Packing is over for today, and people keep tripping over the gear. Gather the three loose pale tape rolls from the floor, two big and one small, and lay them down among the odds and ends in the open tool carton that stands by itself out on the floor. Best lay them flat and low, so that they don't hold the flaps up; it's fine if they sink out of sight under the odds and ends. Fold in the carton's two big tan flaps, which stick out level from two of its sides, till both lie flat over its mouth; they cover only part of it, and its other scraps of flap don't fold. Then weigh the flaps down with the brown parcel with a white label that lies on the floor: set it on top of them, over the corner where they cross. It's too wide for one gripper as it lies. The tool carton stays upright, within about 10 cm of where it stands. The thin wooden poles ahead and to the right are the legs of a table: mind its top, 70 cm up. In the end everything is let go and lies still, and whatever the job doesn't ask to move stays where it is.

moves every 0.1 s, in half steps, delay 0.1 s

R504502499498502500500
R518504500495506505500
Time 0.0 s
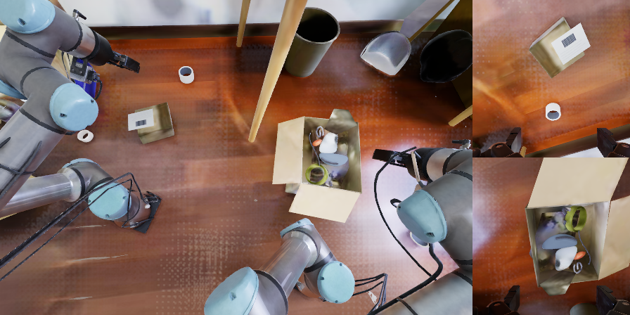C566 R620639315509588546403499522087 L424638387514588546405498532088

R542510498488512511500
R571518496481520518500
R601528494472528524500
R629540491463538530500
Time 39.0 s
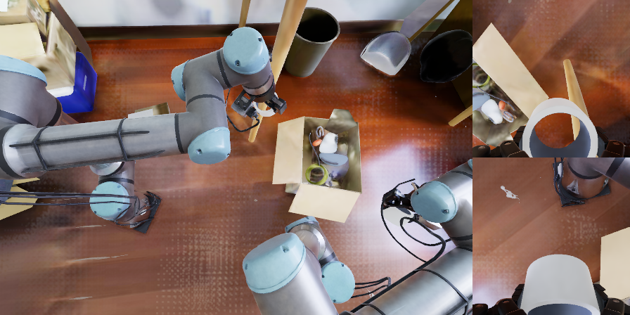C566 R644678281502599487414508550076 L539642361530590530426503567077

L725556482488516513490
L736580477486518513490
L688570481490514510490
L708596477486516511490
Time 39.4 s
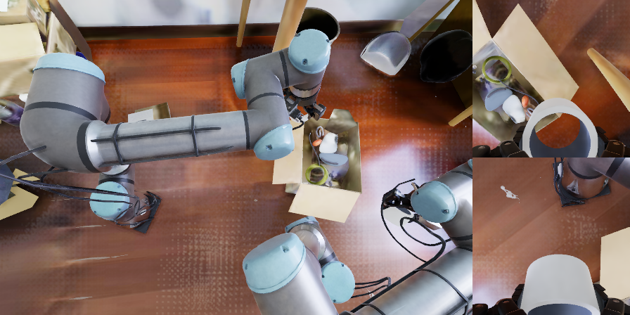C566 R644678281502599487414508550076 L567648359528593523430503572077

L715622473486516513490
L671604476488514511490
L678628473488514511490
L673646469488514511490
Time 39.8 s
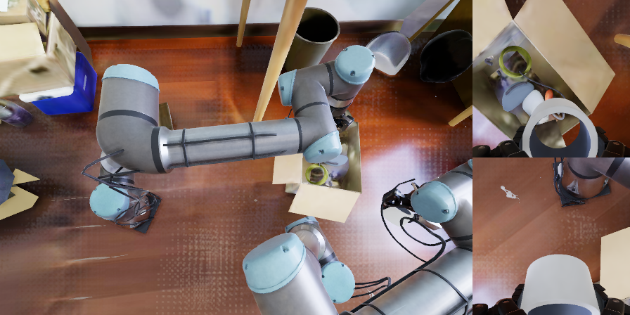C566 R644678281502599487414508550076 L593661356524596516435504576077

L675666467486516511490
L664676465486516511490
L642670468486514511490
L613650471489512508490
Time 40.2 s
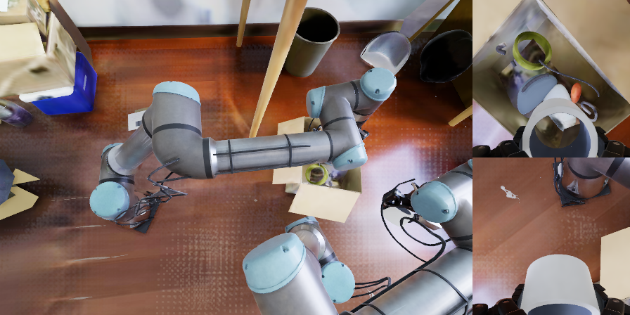C566 R644678281502599487414508550076 L611677353521597510439505579077

L581616478491508508490
L550578484495506505490
L528548488
L515528493
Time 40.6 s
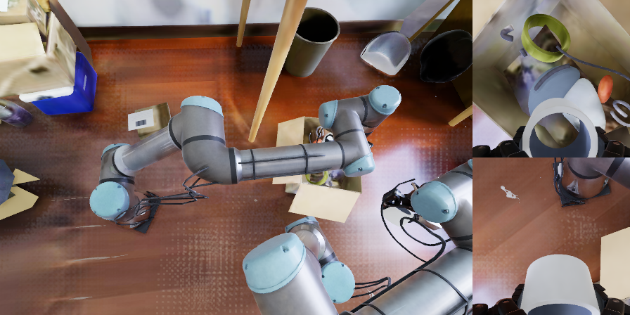C566 R644678281502599487414508550076 L622691350519598505442507581077

L507516495
L504510497
L502506498
L500504498
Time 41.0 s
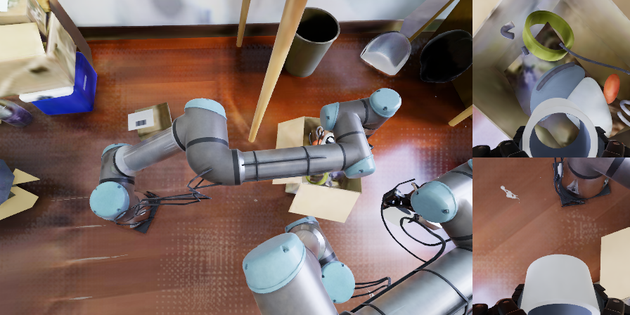C566 R644678281502599487414508550076 L624694349518598505443507582077

hold
hold
hold
hold
hold
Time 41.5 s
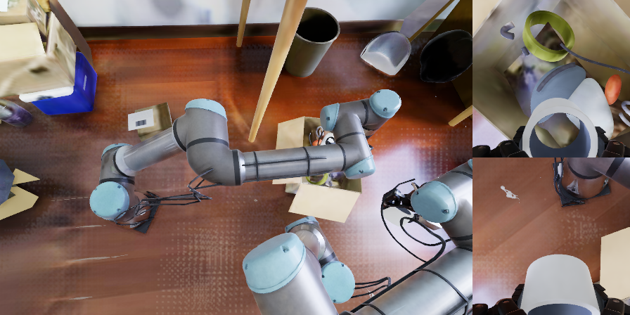C566 R644678281502599487414508550076 L624695349518598504443507582077

L500496502
L500494502
L500494502
L500494502
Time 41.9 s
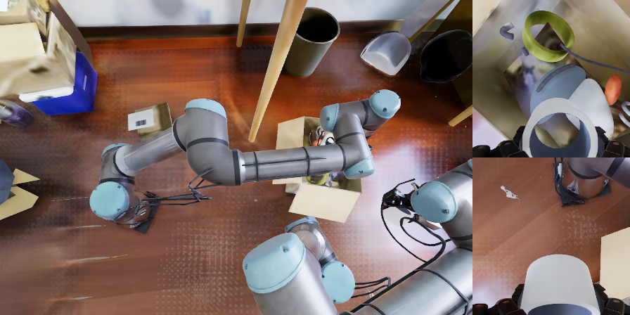C566 R644678281502599487414508550076 L624695349518598504443507582077

L500496502
hold
hold
hold
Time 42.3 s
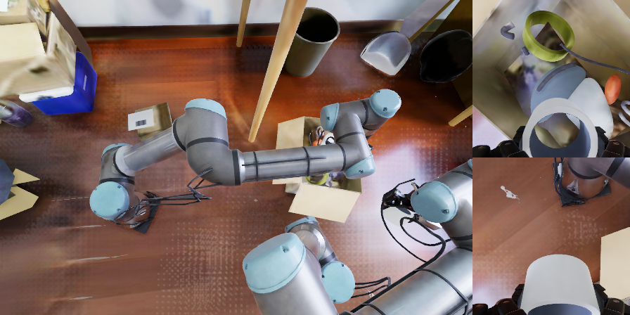C566 R644678281502599487414508550076 L624694349518598505443507582077

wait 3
L500514500
L500526500498500502490
L500538500
L498548500499500504490
L498556500499500506490
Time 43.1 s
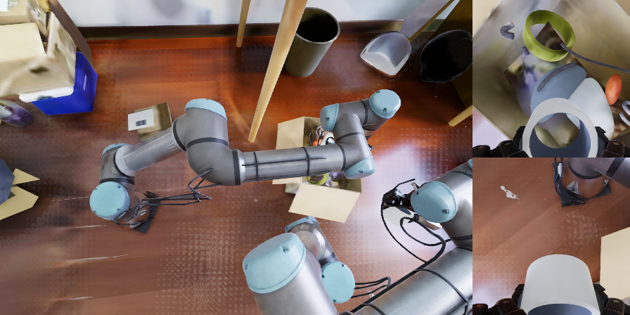C566 R644678281502599487414508550076 L624696349518598504443507582077

L498558500499500506490
L498548500
L498548502499500506490
L498550502
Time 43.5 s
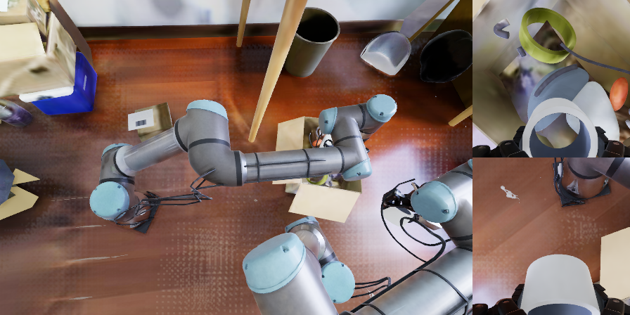C566 R644678281502599487414508550076 L624701349516599504443506582077

L498554502499500506490
L498556502497500507490
L498558500497500507490
L498558500497500507490
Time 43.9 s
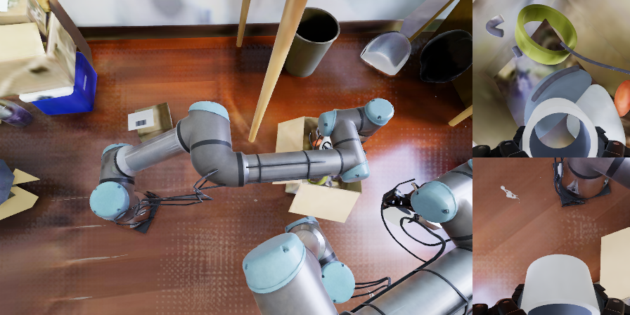C566 R644678281502599487414508550076 L624706349514599504443505582077

L500556500
L500556502
L500556502499500504490
L498558502
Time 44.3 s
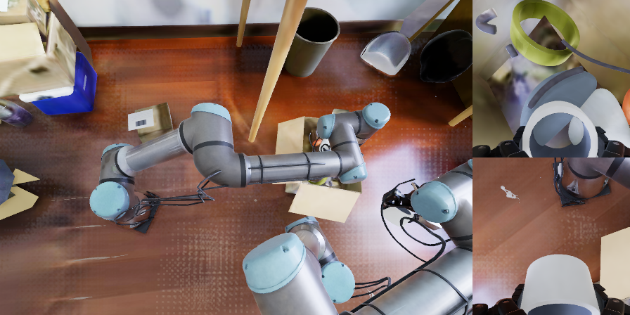C566 R644678281502599487414508550076 L624712349512599503443505582077

L498558502
L498560502499500504490
L496560503499500506490
L496558501499500506490
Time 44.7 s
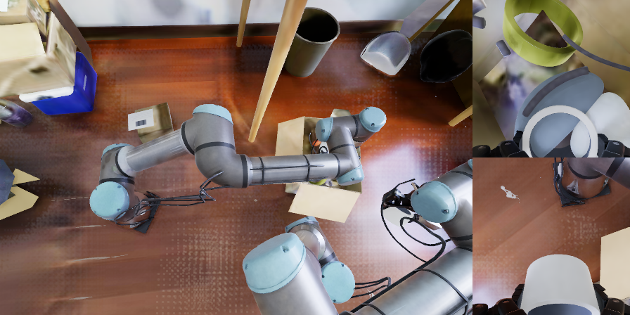C566 R644678281502599487414508550076 L624717349511599503443504582077

L496558501
L498556500
L498558502499498504490
L498560502
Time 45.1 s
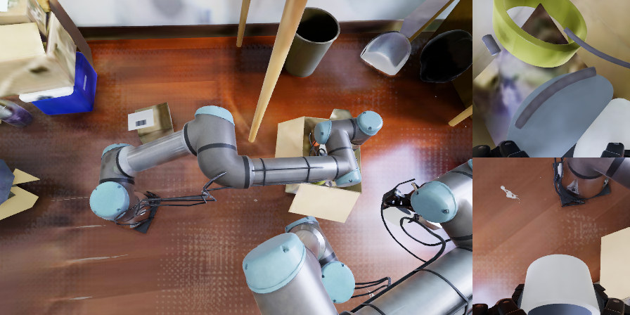C566 R644678281502599487414508550076 L624723349509600502443503582077

L498560500
L498560500499500504490
L498552500
L496542503
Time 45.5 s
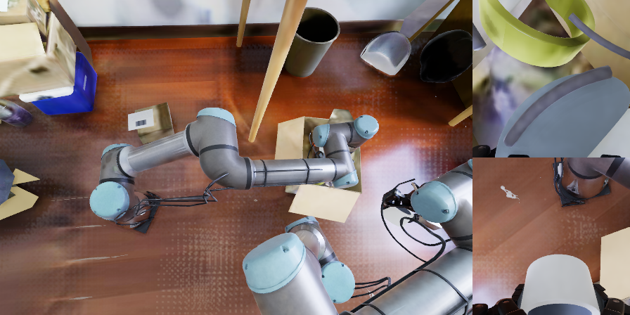C566 R644678281502599487414508550076 L624730349508600502442503582077

L496534503
L496524503498500502514
L496518503498500502511
L498514500498500502511
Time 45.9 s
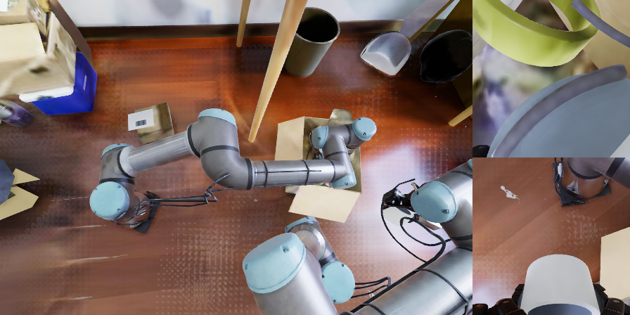C566 R644678281502599487414508550076 L624733349507600502443503582077

L498510500498500502511
L498474502500500498511
L498442502501500496500
L498398502503500493500
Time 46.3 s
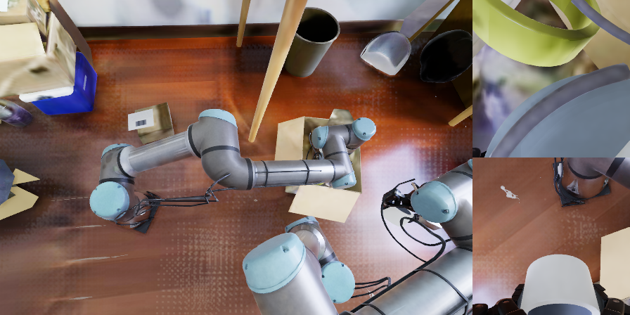C566 R644678281502599487414508550076 L624733349507600501443503582088

L500358502504500489500
L500336502503500485500
L502320500505500483500
L502356498503500485500
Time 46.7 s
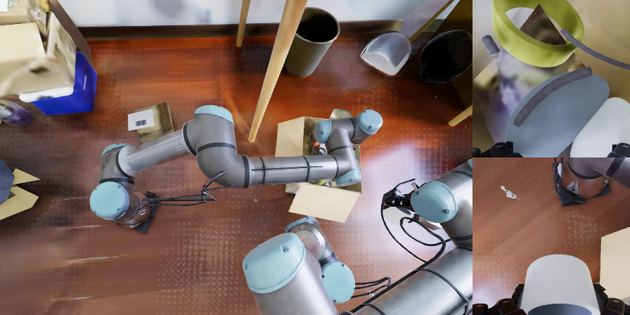C566 R644678281502599487414508550076 L624716349511599503443504582088

L477364498505500483500
L453368497505500483500
L418376496502498481500
L389380494502498481500
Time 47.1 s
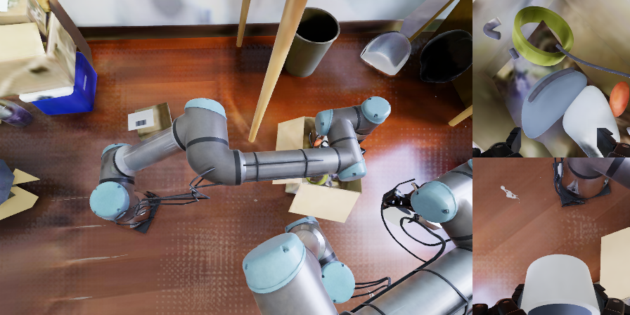C566 R644678281502599487414508550076 L621702350517598504443506582088

L368386494500498482500
L354390496500498482500
L384418499502500487500
L382420499502500487500
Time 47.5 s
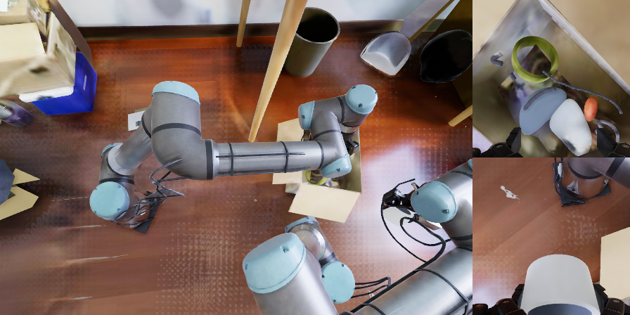C566 R644678281502599487414508550076 L607688349524597505443510582088

L380420500502500487500
L367412500501500485500
L357404498501498484500
L351400499500498482500
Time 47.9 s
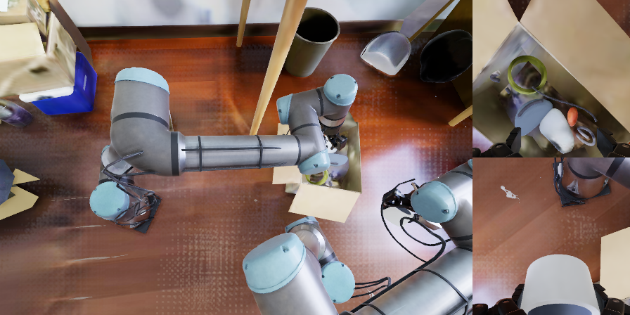C566 R644678281502599487414508550076 L593678349529595505444513582088

L384424499501498485500
L382422499501500485500
L380420500501500485500
L367412498501500485500
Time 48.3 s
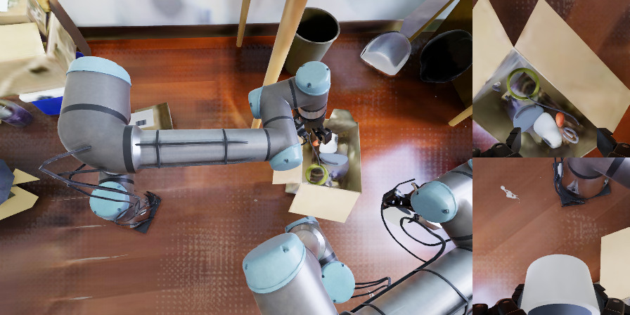C566 R644678281502599487414508550076 L578668349535593506444516581088

L357406498501500484500
L351402497501498484500
L347400498501498484500
L382424499500498488500
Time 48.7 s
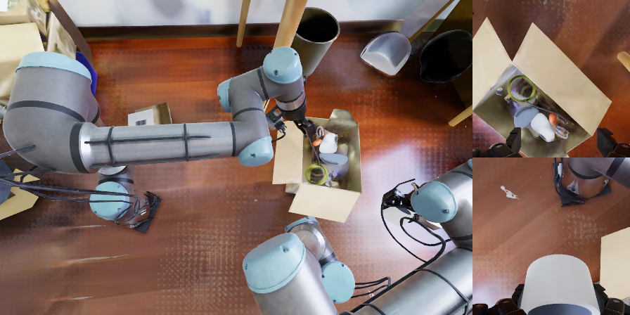C566 R644678281502599487414508550076 L561657348541591506445519581088

L382424499500500488500
L380424500500500488500
L369416498501500485500
L394432499502500487500
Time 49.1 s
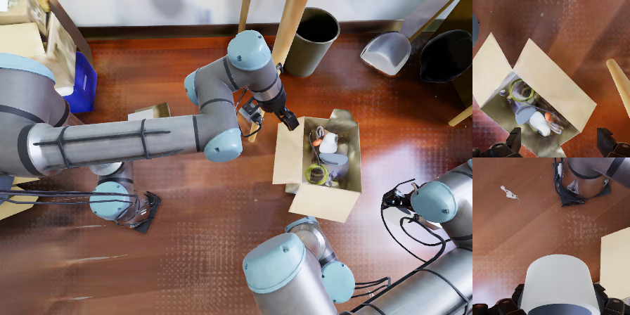C566 R644678281502599487414508550076 L547647348546589506446523581088

L424452499500500492500
L455474499
L475488499
L488496500
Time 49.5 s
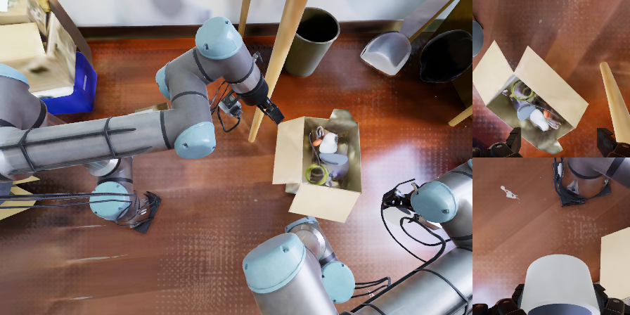C566 R644678281502599487414508550076 L537640348550587506447525581088

L492498500
L496500501
hold
hold
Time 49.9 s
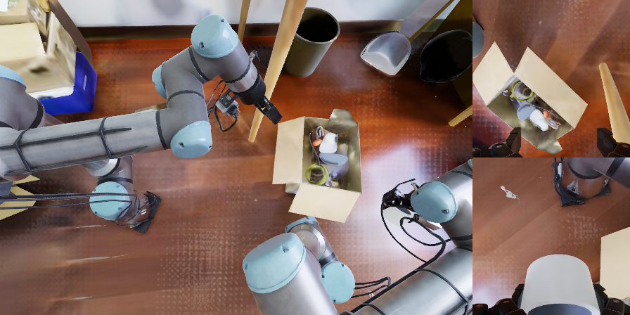C566 R644678281502599487414508550076 L535639348550586506447525581088

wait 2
L498506509500498502500
L489524535497492507500
L470550575495482513500
L443582622488470523500
L411614667482460530500
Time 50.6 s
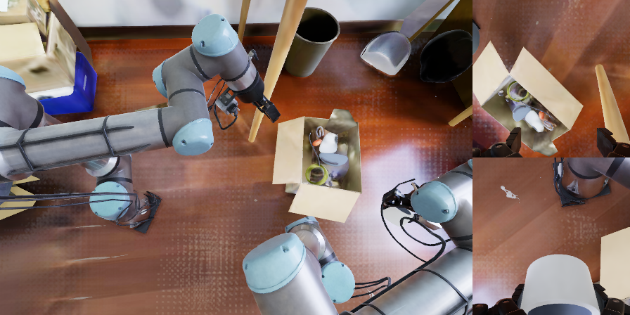C566 R644678281502599487414508550076 L534642352548588507444524579088

L372642705475448538500
L391616669480456531500
L355634684474450534500
L314648694467442537500
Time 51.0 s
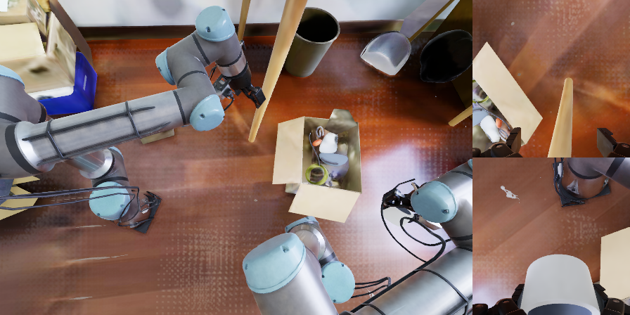C566 R644678281502599487414508550076 L520658376532594507426521564088

L343620654471452530500
L300640664464444532500
L348602616472458524500
L301624625464448525500
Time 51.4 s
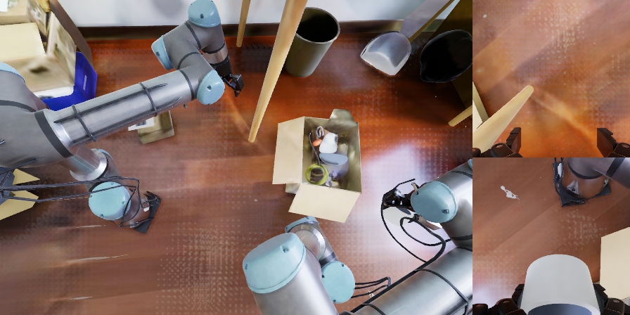C566 R644678281502599487414508550076 L498674396518598499411517543088

L345592590473460518500
L293616598464448522500
L249632593455438521500
L290608572463448518500
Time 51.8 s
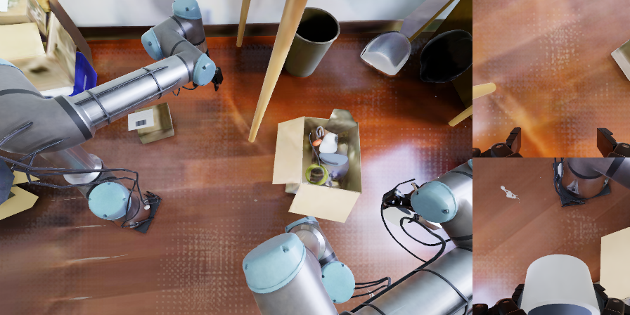C566 R644678281502599487414508550076 L479686407511599490404513526088

L257618561456442517500
L322584538467458511500
L295594527464450511500
L280598513459446508500
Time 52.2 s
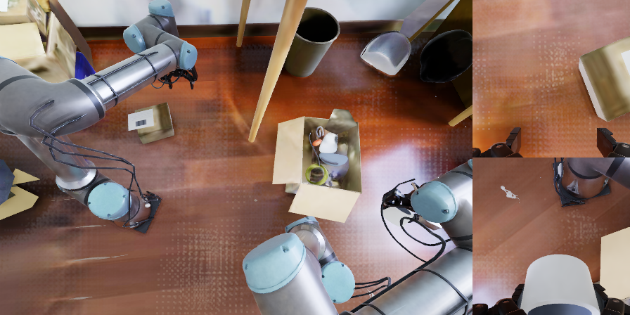C566 R644678281502599487414508550076 L450701415508596475400508499088

L268602501454442507500
L318580496464454505500
L334570488468458502500
L364558482472464502500
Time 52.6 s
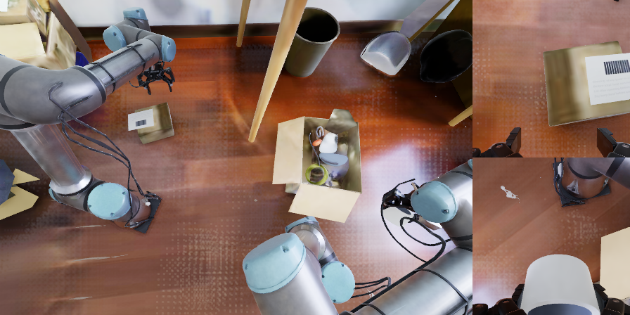C566 R644678281502599487414508550076 L427711416512592462402504479088

L393544485478472500500
L426530488486480501500
L456518493492488500500
L477510498496494501500
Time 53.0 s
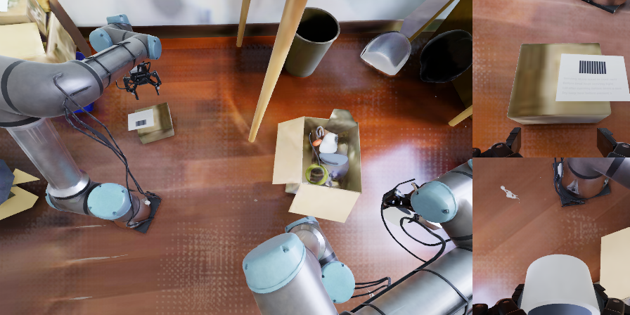C566 R644678281502599487414508550076 L413716414516588455406501467088

L490506500
L496504501
hold
hold
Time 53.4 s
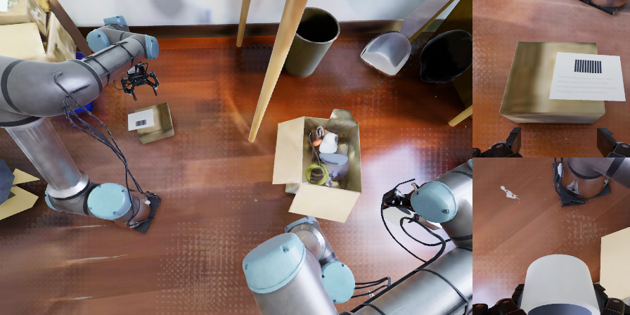C566 R644678281502599487414508550076 L411717413517587455406500465088

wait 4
R502504520502494502490
R500518573513482504490
R494534652529464504490
R470550740546442507490
R471544712540450506490
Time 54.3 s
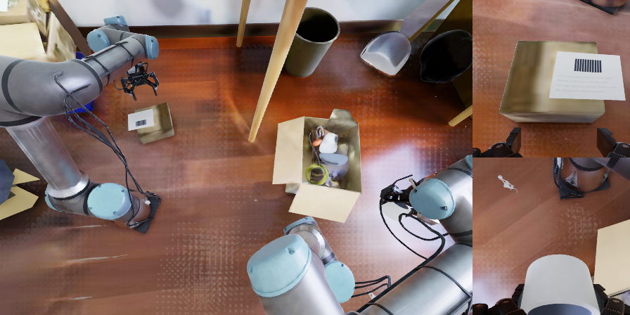C566 R644680289502600492411505545076 L411717414517587455406500465088

R430552765551434510490
R438540698538450509490
R394546744547436513490
R410534683537452511490
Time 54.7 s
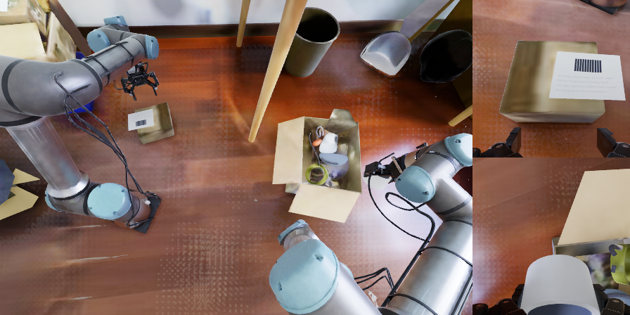C566 R638685318498599511403496522076 L411717414517587455406500465088

R362540717544440516490
R325542725548432517490
R350534679538444515490
R339532663538446515490
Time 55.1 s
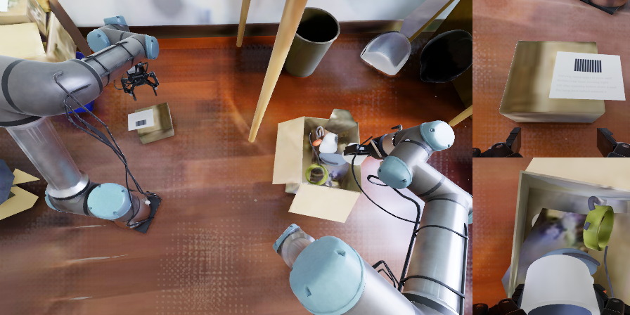C566 R624690343488595527401488497076 L411717414517587455406500465088

R365524621529456513490
R400516583520470510490
R434510550513480505490
R462506526507490503490
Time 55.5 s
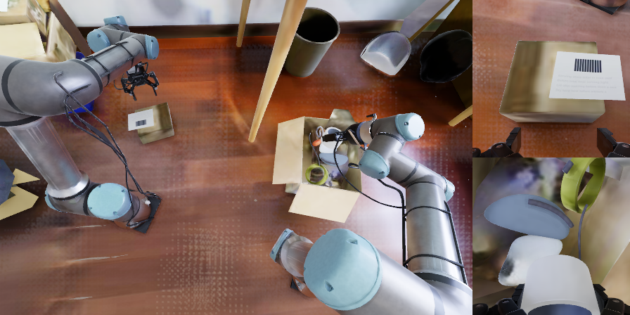C566 R607693360476590536404485475076 L411717414517587455406500465088

R482504512502494502490
R491504506
R495502503
hold
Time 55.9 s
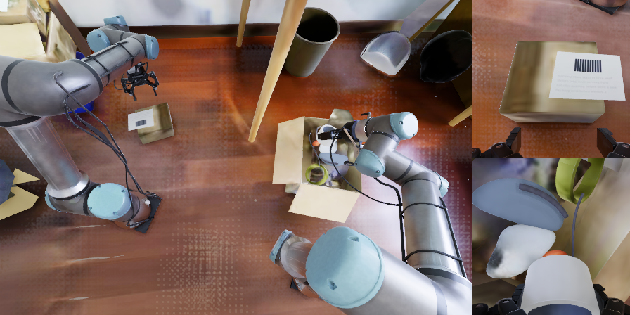C566 R604694362475589537405485473076 L411717414517587455406500465088

hold
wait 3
R502512500
R502524498
R502536500
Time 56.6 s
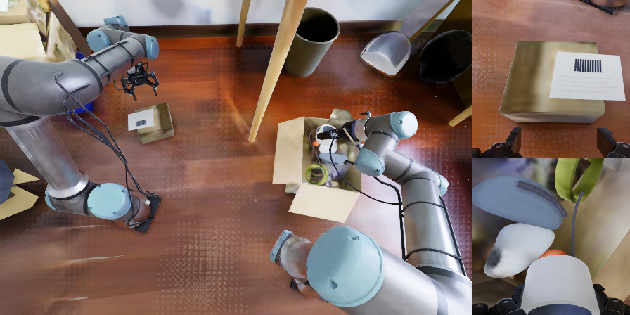C566 R604694362475589537405485472076 L411717414517587455406500465088

R502546498
R502550498
R502552498
R502542498
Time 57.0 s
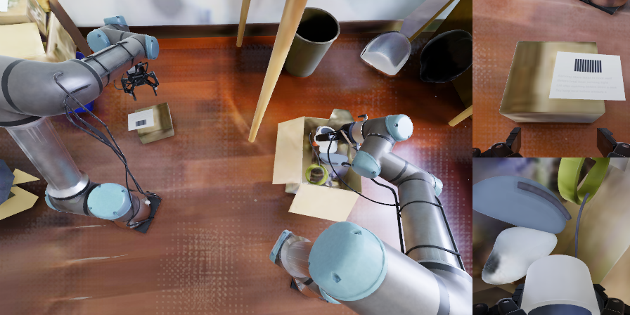C566 R604699362475589537405485472076 L411717414517587455406500465088

R502542498
R500542498
R500546498
R500550498
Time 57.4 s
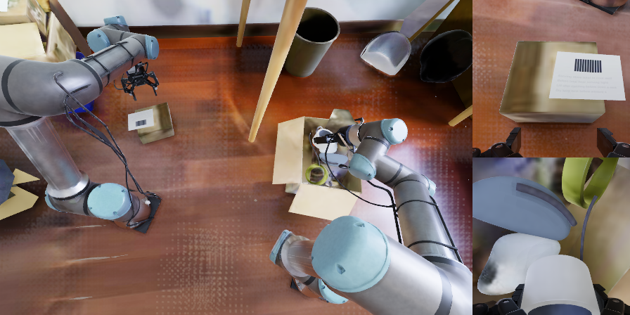C566 R604703362475589537405485472076 L411717414517587455406500465088

R500552498
R500552498
R500550498
R500550498
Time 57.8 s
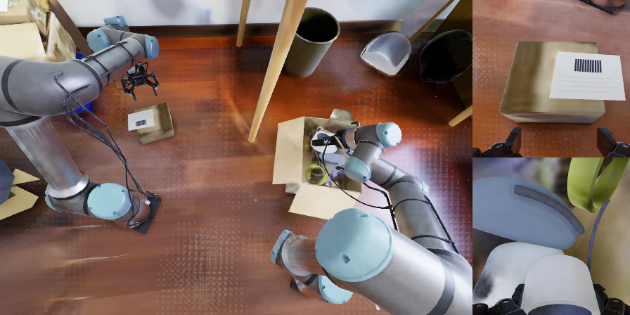C566 R604709362475589537405485472076 L411717414517587455406500465088

R499552496
R499552496
R499552496
R500552498
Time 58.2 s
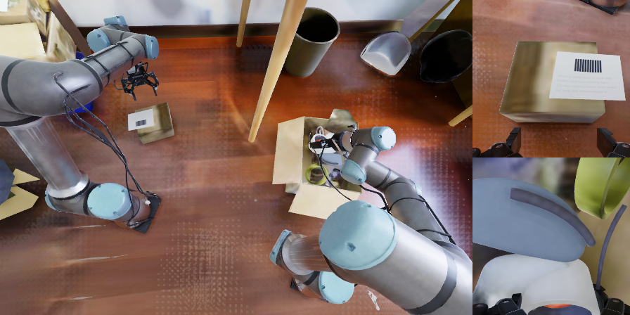C566 R604715362475589537405485472076 L411717414517587455406500465088

R502552498
R502550498
R500550498
R500552498
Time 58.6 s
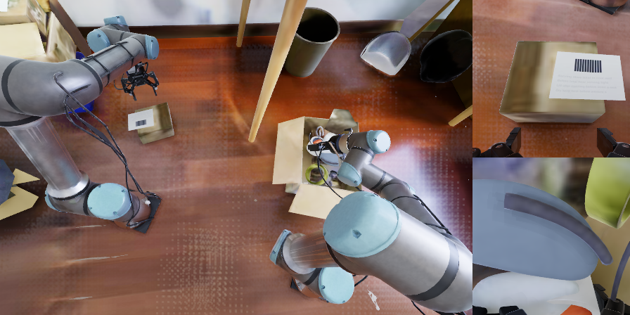C566 R604721362475589537405485472076 L411717414517587455406500465088

R500552498
R499552496
R499552496
R499552496
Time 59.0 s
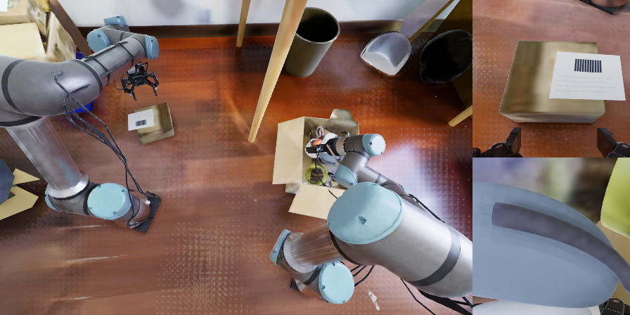C566 R604727362475589537405485472076 L411717414517587455406500465088

R499544496
R500536498
R500528498
R500518498498502500514
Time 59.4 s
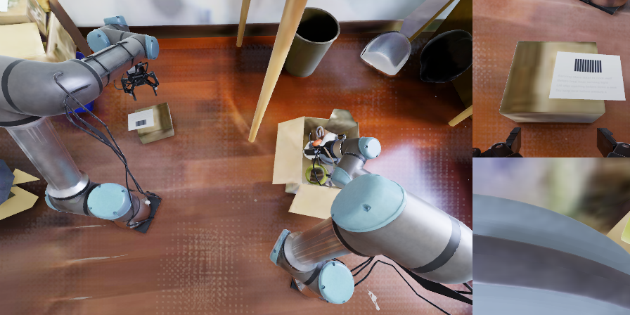C566 R604732362475589537405485472076 L411717414517587455406500465088

R500510498498502500511
R500506498498500500511
R500502498500500500511
R500468498500500500511
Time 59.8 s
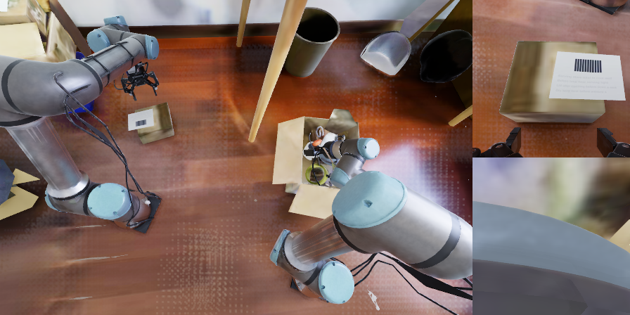C566 R604733362475590536405484473082 L411717414517587455406500465088

R502432498
R502386500
R502350500
R502326498
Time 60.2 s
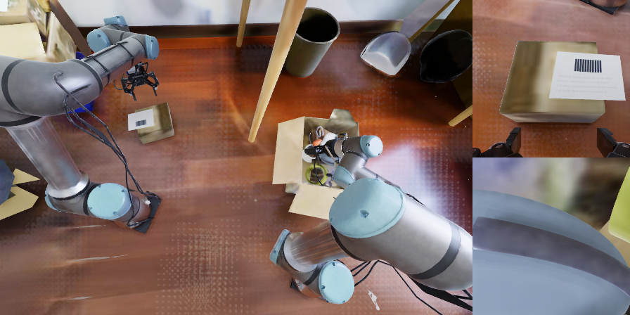C566 R604725362474590536405484473087 L411717414517587455406500465088

R500360498
R499354496502502500500
R485364476507514496500
R469364457513528493500
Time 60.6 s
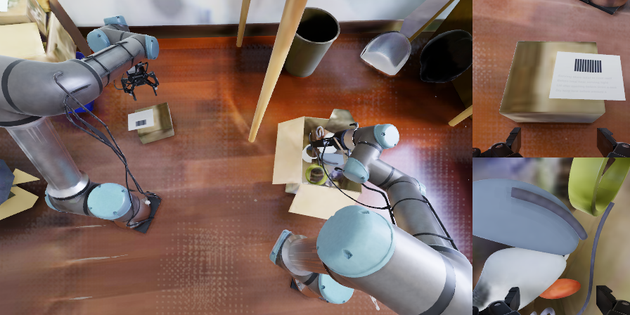C566 R604709362475590536405484473087 L411717414517587455406500465088

R455376436518542488500
R441392418522550487500
R433404409526556485500
R430410404526560485500
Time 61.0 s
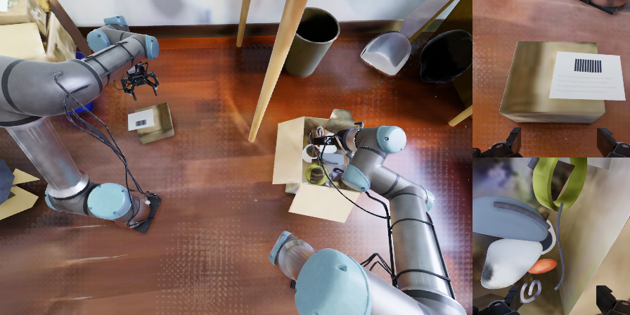C566 R599693355484588545402489486087 L411717414517587455406500465088

R429414402527560484500
R429416402527562484500
R431416400527562484460
R431416400528562486460
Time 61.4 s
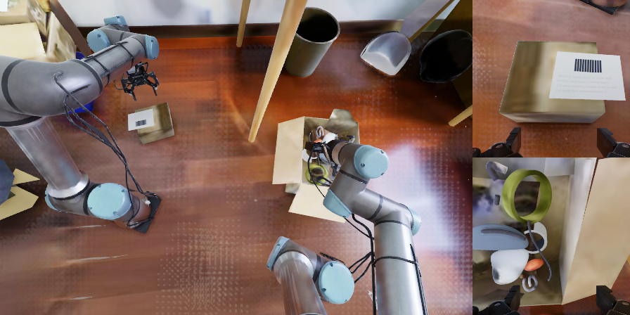C566 R590682343506582557401497514087 L411717414517587455406500465088

R431416400528562486460
R431414400530562486490
R431414398529562484460
R431412398529562484460
